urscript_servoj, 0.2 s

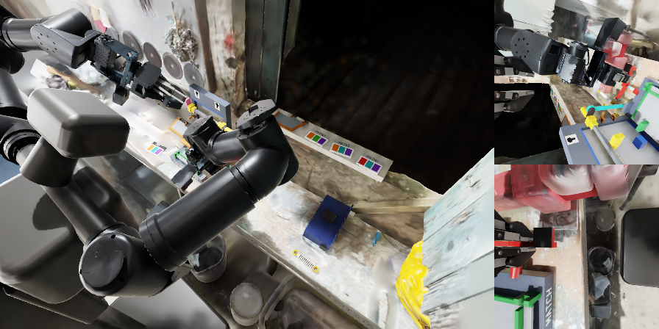R joints 72 -164 -51 -115 4 7 53, 369 -6 48, 16 0 -99, 1 100 0, 8. L joints 48 106 77 -137 -61 -43 -4, 351 77 369, 40 -74 -54, 88 47 0, 20. Camera 12 -461 824, 48 41 -77, 65 -76 0
servoj([1.2541, -2.8556, -0.8945, -1.9990, 0.0679, 0.1170, 0.9211]) # right
rq_move(236) # right
servoj([0.8338, 1.8497, 1.3472, -2.3921, -1.0656, -0.7434, -0.0615]) # left
rq_move(207) # left

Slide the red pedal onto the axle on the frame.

servoj([1.2576, -2.8612, -0.8955, -1.9934, 0.0693, 0.1185, 0.9204]) # right
rq_move(255) # right
rq_move(206) # left
